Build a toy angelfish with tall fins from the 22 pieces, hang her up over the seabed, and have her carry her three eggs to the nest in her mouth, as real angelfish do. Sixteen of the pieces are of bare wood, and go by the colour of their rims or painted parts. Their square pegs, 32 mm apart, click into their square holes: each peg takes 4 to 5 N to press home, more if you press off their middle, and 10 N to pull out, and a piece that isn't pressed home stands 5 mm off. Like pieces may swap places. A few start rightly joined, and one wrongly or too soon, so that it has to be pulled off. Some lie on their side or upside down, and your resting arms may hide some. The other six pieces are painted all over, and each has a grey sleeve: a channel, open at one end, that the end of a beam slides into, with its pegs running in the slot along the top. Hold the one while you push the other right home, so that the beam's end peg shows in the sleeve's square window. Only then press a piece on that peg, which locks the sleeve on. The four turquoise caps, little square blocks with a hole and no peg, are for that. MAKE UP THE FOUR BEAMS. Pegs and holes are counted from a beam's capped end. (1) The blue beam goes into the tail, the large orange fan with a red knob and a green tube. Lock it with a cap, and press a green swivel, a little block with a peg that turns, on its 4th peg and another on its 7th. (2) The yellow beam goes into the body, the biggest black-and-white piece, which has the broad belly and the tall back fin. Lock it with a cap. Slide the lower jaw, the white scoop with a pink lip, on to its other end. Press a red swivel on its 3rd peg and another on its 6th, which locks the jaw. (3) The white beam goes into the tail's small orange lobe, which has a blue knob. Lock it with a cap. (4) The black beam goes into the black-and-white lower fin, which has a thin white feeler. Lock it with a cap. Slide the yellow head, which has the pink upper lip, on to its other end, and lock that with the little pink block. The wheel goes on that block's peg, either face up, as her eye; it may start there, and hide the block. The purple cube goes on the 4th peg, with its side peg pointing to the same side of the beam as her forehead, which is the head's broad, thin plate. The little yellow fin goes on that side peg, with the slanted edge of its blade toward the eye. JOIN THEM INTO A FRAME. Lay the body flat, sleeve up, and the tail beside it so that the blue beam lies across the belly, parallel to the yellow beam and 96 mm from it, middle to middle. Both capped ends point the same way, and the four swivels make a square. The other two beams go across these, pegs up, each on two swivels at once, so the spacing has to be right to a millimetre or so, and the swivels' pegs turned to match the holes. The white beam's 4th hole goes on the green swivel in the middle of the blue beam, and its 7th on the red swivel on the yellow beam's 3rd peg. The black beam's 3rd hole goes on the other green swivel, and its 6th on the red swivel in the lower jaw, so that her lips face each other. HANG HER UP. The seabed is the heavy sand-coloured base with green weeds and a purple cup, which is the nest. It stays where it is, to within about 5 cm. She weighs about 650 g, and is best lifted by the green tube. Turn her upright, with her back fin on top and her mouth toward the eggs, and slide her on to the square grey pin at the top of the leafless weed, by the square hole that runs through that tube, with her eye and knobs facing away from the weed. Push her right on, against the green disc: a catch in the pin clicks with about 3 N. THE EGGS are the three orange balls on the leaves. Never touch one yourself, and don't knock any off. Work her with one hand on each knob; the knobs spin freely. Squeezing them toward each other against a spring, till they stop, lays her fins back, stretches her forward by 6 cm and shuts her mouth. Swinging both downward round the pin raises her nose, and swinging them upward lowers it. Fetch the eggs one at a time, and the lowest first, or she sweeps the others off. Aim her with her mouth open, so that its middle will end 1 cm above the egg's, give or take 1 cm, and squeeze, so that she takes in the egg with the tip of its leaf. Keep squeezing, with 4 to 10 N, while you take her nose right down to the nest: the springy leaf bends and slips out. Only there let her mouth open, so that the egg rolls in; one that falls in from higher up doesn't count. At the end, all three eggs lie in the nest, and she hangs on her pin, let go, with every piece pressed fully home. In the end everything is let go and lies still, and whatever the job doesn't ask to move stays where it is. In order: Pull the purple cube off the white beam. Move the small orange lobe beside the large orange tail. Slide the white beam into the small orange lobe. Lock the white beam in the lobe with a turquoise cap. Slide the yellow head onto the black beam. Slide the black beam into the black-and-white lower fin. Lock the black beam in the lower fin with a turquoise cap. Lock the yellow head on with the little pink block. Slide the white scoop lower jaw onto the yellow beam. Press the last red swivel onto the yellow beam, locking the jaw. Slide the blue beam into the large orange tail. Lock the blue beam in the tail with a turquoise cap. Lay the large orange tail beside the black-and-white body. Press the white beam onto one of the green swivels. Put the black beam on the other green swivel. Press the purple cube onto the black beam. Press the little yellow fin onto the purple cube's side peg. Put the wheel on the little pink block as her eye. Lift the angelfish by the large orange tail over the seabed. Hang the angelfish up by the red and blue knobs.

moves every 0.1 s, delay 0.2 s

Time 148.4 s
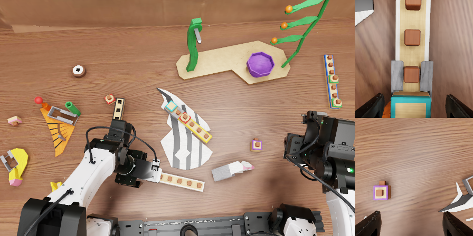C570 R578683301505587550599501488057 L468715283533594491481498402057

L500492508503500501500
L500493508503500501500
L500493508503500501500
L500494507503499501500
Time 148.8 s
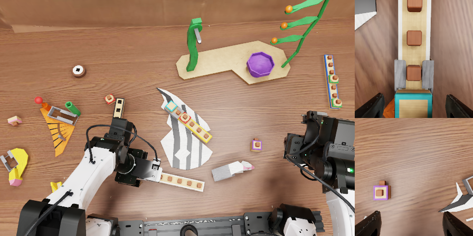C570 R578683301505587550599501488057 L468714283533594492480499402057

L500494508503499500500
L499494507
L499493507503500500500
L500493507503500500500
L500494507503500500500
L499494507503500500500
L499493507503500500500
L499492509504500500500
L499492510504499501500
L499492510504499501500
L499492510504499501500
L499492509504499500500
L499492509504500500500
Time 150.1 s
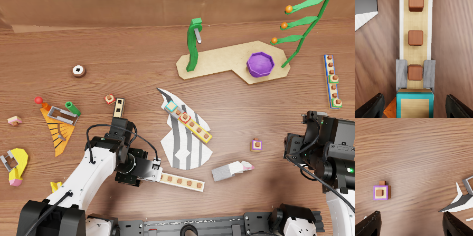C570 R578683301505587550599501488057 L468714284532594492480499402057

L499492509503500500500
L499493508503500500500
L499493508503499500500
L499494507
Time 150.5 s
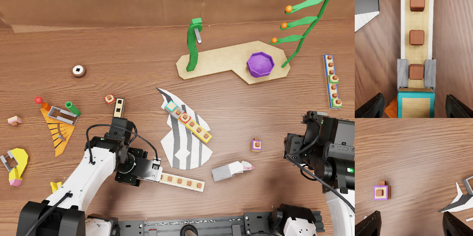C570 R578683301505587550599501488057 L468714284532594493481500402057

L499494507
L499494507
L499494507
L500494507
L500494506
L500496504
L499497503
L499497503
